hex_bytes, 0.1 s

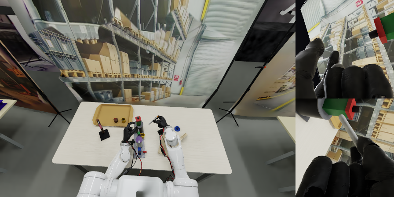R 81 960 604, -85 -13 51, -37 -53 -76, 6, tips 21 -128 197, 18 -146 190, -3 -123 128, 10 -123 116, 29 -121 107. L -73 956 544, 76 -52 38, -51 -13 85, 26, tips -2 128 219, -3 159 203, -14 122 126, 0 125 114, 14 123 106. Camera 1255, 2 75 66, 100 -3 0

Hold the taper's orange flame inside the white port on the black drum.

80387F87F7857DD844FCB800800800800800800800800800800800800800800800800800800800800800B5F800800800800800800800800800800800800800800800
